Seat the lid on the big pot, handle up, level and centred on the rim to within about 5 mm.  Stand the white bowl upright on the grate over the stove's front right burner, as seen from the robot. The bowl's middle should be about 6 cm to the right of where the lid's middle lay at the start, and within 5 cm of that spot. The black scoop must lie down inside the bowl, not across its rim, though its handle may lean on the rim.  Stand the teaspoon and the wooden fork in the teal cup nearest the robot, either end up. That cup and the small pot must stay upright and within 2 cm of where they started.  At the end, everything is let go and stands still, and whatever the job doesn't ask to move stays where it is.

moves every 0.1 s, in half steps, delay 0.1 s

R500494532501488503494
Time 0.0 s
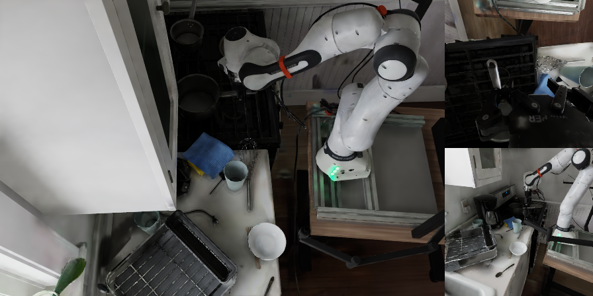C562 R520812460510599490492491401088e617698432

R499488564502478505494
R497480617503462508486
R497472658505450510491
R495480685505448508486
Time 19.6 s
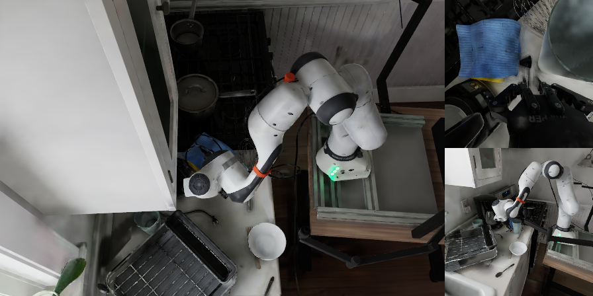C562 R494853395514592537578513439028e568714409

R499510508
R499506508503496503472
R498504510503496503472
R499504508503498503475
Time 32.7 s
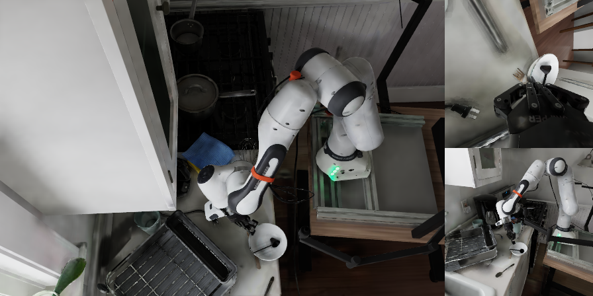C562 R526847346545585472571447454005e572711412

R501510503
R501510503
R501510503
R501510503
R501510503
R501510503
R501510503
R501510503
R501510503
R501510503
R501510503
R501510503
R501510503
R501510503
R501510503
R504478501
R504448501
R508402523500508500496
R511356543500516500496
R513340589500532500496
R518342629502546501496
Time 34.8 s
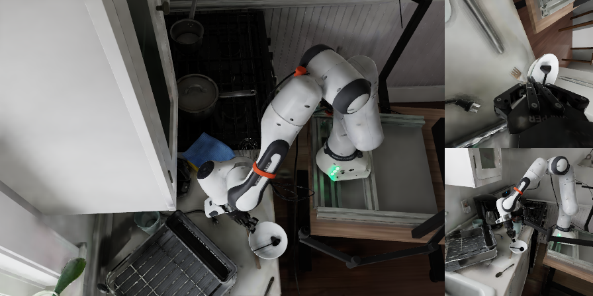C562 R526840348544584469570446453005e577708414

R525360660502556501496
R532378671502562501496
R536390671503564499496
R537396665503566499496
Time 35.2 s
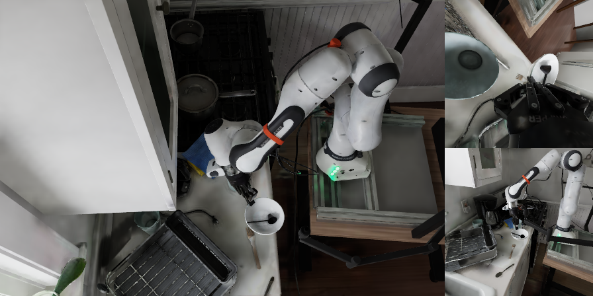C562 R525824369534585459555447436005e597700422

R536402660501566498496
R533408659500566500496
R529416662500564500496
R526424665501564498496
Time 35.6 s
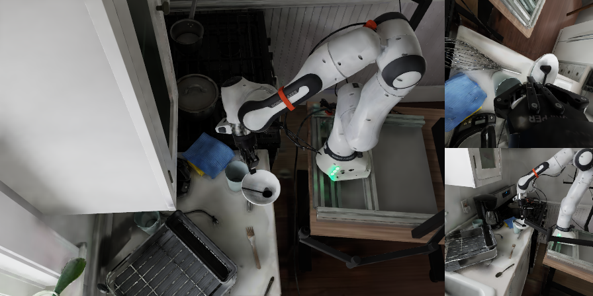C562 R526813394519584450531446422005e617698427

R524434668503562499496
R522442670503562497496
R520448669503560497496
R518452668501560496496
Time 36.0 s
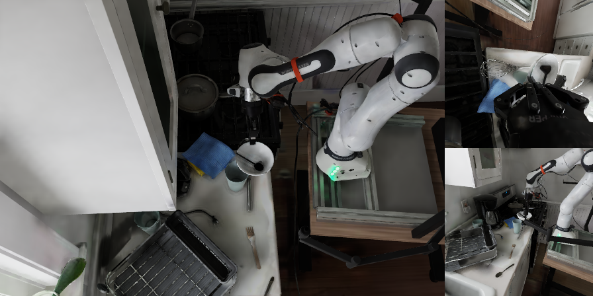C562 R526807420501584446505446416005e630699427

R516458669501560496496
R513462670500558496496
R507464675502558494496
R499468678502558494496
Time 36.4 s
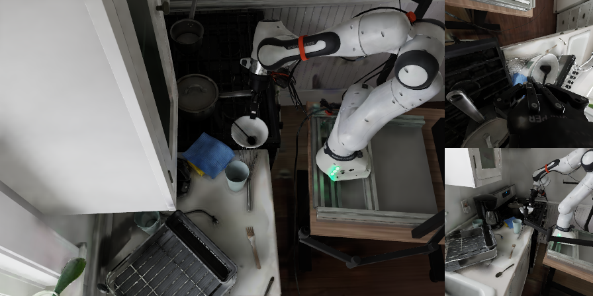C562 R528804445485584447480445419005e633700427

R496474681502558494496
R493482684503558493496
R494488686501558492496
R492492686500558494496
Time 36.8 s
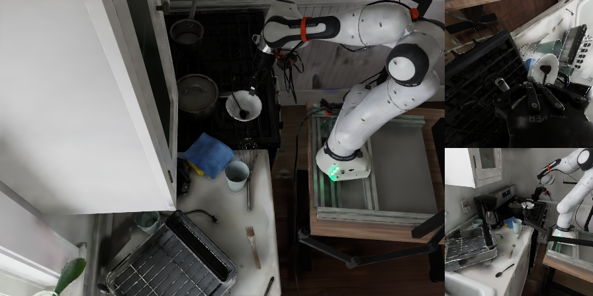C562 R527803471470584455457446428005e630699428

R492496686498558493496
R490498685498560495496
R490504685497560497496
R492508686497558497496
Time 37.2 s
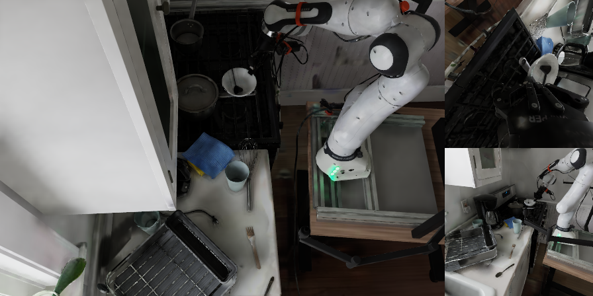C562 R527805497459585466437447443005e621698434

R493514684497558497496
R495520685497558497496
R495528685496558499496
R495534683496556499496
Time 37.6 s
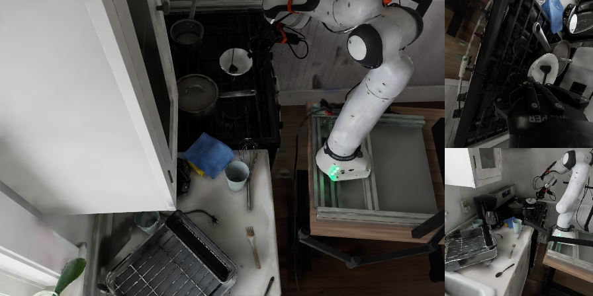C562 R527810523451585480423447465005e609699443

R497540683496554499496
R498546682496554499496
R496548681496554499496
R495548678496552499496
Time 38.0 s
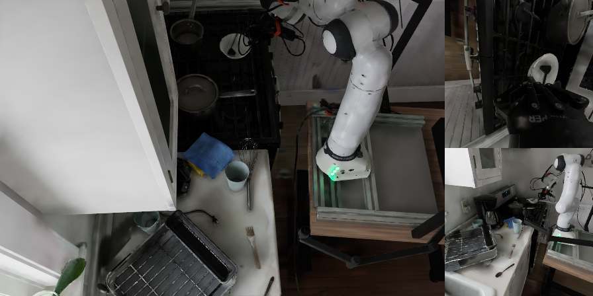C562 R529818548447585494416447488005e595704453

R494548665496548499496
R492546653497544501496
R487548615497532501496
R484550584499522504496
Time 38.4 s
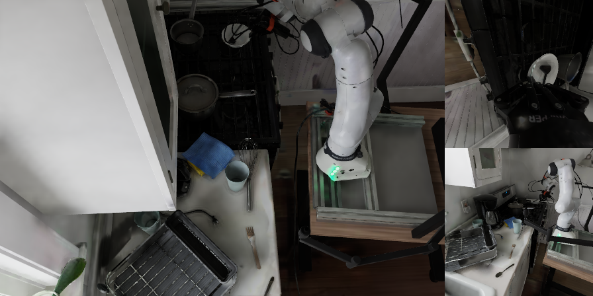C562 R531829569449586506415448509005e584713464

R480528552499512504496
R480504535498506506496
R479480526500502506496
R481468522502502507496
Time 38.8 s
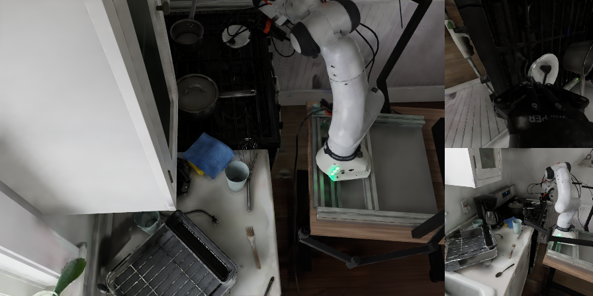C562 R531838575451587509415450514005e578719470

R483468517500502506496
R483470515500502506496
R487472512500502506496
R492480505
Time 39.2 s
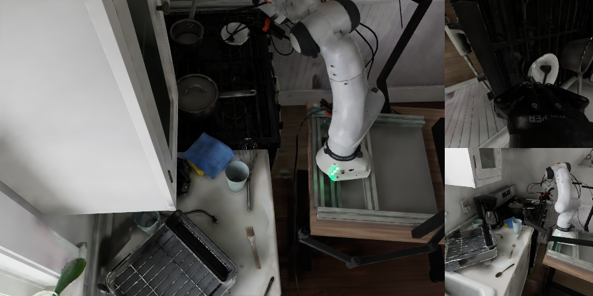C562 R529835577449586510416448514005e578719470

R494488498
R497492492
R498494489
R499496491
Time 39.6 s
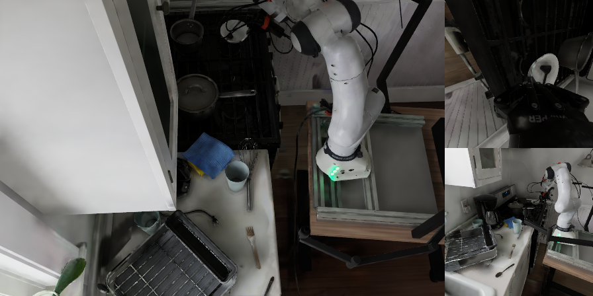C562 R529834578448585510416447515005e579719471

R503498493
R505500493
R505502493
R505502493
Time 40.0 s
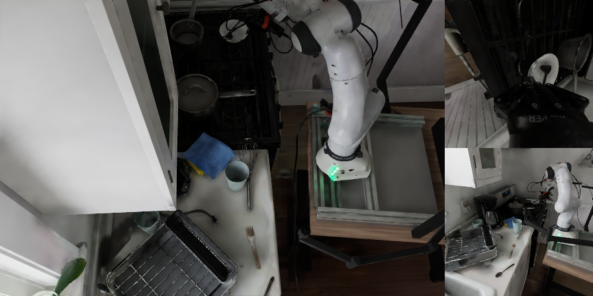C562 R528834578448585510417447515005e579719471

R504502495
R503500497
hold
hold
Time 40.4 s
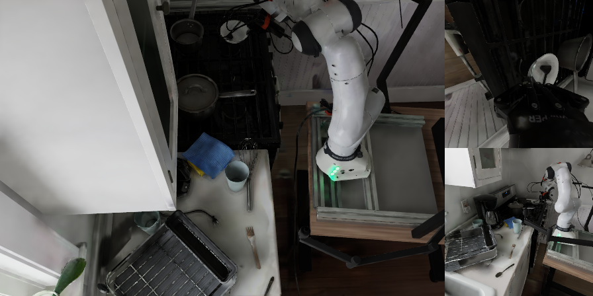C562 R529834577448585509417447515005e579719470

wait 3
R500512500
R500522500
R500526500
R499530504
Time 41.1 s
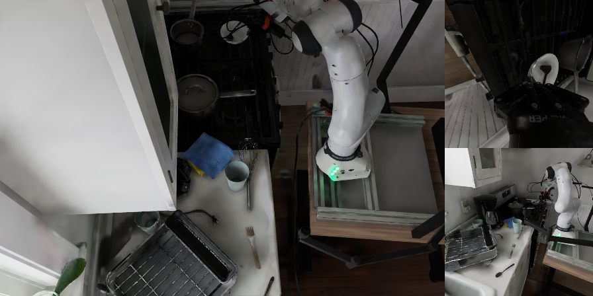C562 R529834576448585509416447515005e579719470

R499528508
R499526513
R498524516
R497520518
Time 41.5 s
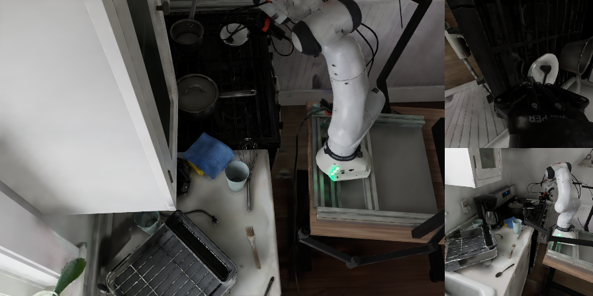C562 R529836575448585508416448516005e579719471

R497518518504500501524
R497516518504502501524
R497516518504502501523
R497516518504500500514
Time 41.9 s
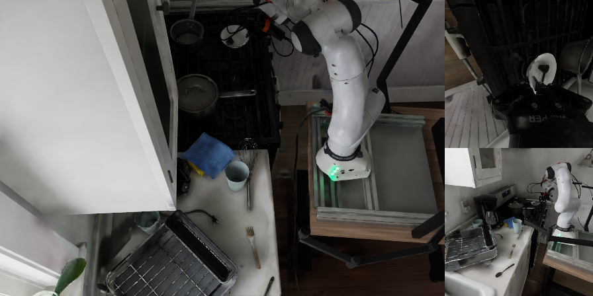C562 R529837575448585508417447516019e579719471

R496514516503500499505
R498512512
R497506507
R499502504
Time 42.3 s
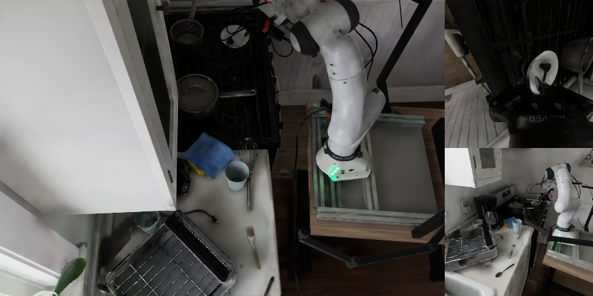C562 R529839577448585509416447515028e578721472

hold
hold
R501496498
hold
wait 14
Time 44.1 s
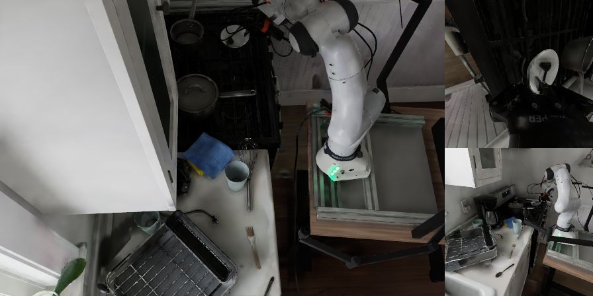C562 R529839577448585509416447515028e578721472

R501500496
R501502496
R515476489
R529452481
R526434439491498496500
R518426398483494493500
R498430356476492491500
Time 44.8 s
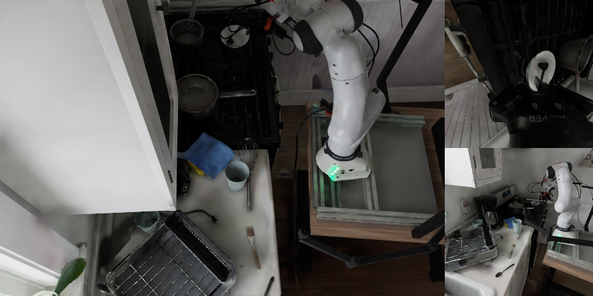C562 R531834575448585508416448515028e581717469

R485438329472492489500
R479446318470492488500
R480452314470492488500
R486452316470492488500
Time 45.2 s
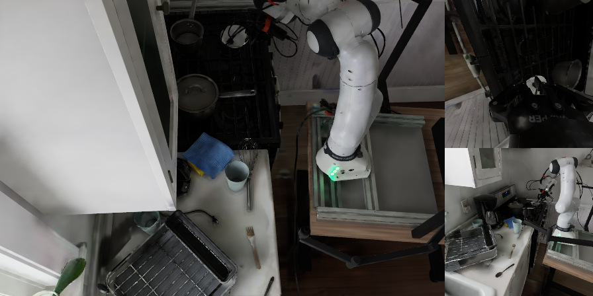C562 R527824549453588492413455518028e590707456

R489452320468492488500
R489450324468492488500
R490448327470494488500
R487448330470494488500
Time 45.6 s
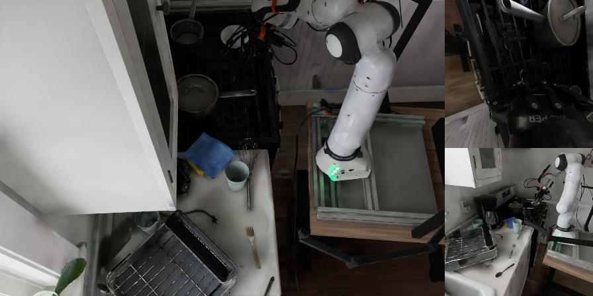C562 R523818525458588478410462519028e599701448

R485450329471494487500
R485450329471494487500
R486452331471494487500
R488456332471494487500
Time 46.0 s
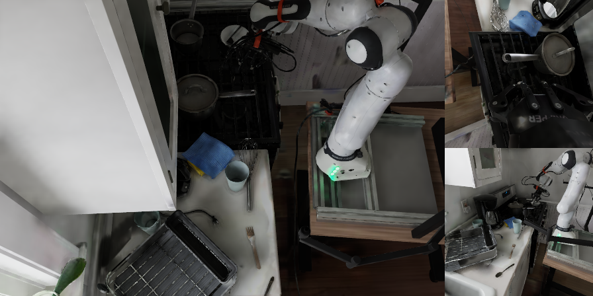C562 R519810499464585463407469521028e609699440

R492460334474494485500
R494464334474494485500
R494468334474494485500
R495470333473494487500
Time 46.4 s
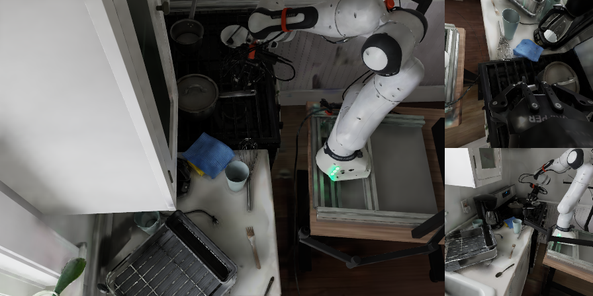C562 R517805473471581449404478519028e617698435

R493472332473496487500
R493478330474496490505
R496482329474498490505
R499488328476498491500
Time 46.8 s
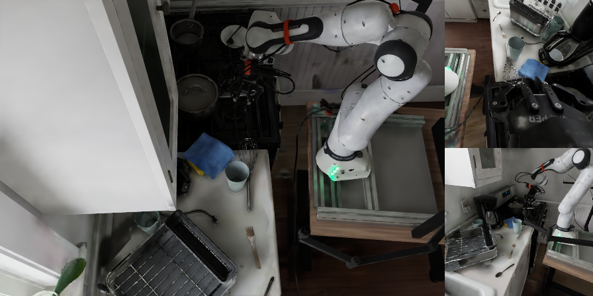C562 R515801447478576439403485517031e622698432

R502492329477498489500
R506500331478500489500
R505506332480500490500
R508516336482502491500
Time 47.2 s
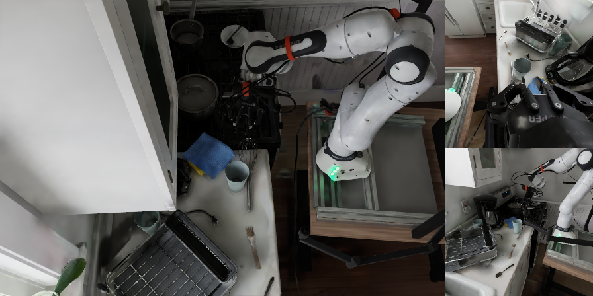C562 R516801416485568428401492514033e626698430

R512522337484502492500
R515532341486502492500
R519538342488502493500
R524548346491504495500
